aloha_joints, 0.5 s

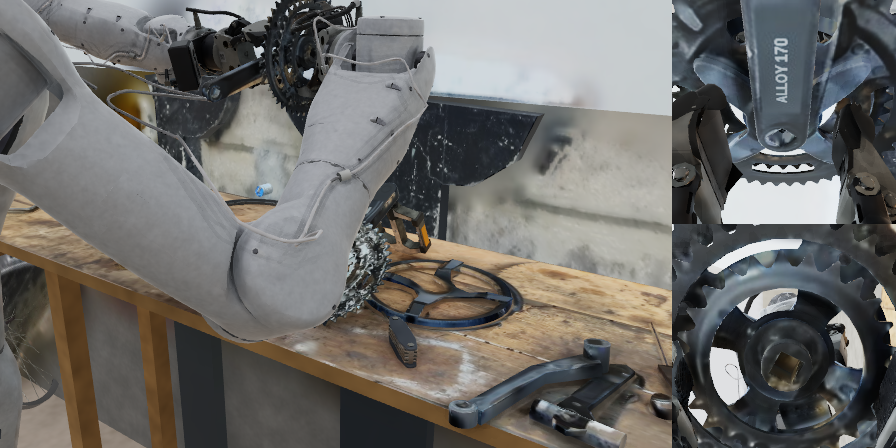R joints -38 -66 69 -93 38 36 46, 522 -24 299, 35 94 -1, -1 -1 -100, 104. L joints -21 -43 24 -92 95 26 33, 485 12 293, 17 -99 0, 25 5 -97, 53. Camera -110 -767 360, 64 70 -32, 74 -67 0
[-0.360, -0.747, 0.410, -1.606, 1.655, 0.447, 0.569, 0.44, -0.665, -1.144, 1.202, -1.619, 0.667, 0.625, 0.811, 0.87]

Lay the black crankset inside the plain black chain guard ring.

[-0.352, -0.782, 0.406, -1.594, 1.653, 0.447, 0.543, 0.45, -0.665, -1.145, 1.202, -1.619, 0.667, 0.625, 0.811, 0.53]
